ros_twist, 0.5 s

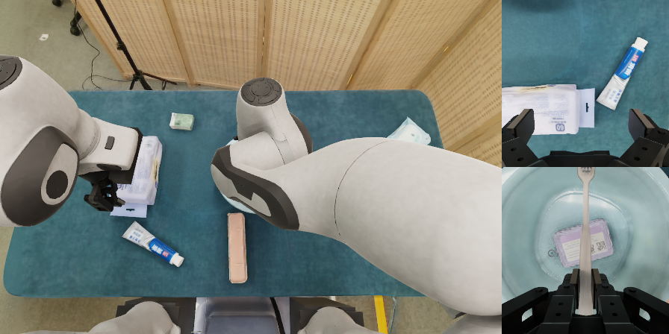R 435 -35 140, 0 1 -100, -99 -15 -1, 11. L 325 242 297, -1 1 -100, -100 4 1, 85. Camera 151 -29 839, 37 1 -93, 3 -100 0

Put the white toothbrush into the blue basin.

right_twist: {linear: {x: 0.000, y: 0.006, z: -0.083}, angular: {x: 0.01, y: 0.01, z: -0.01}}
right_gripper: {position: 0.000}
left_twist: {linear: {x: 0.000, y: 0.000, z: 0.000}, angular: {x: 0.00, y: 0.00, z: 0.00}}
left_gripper: {position: 0.085}
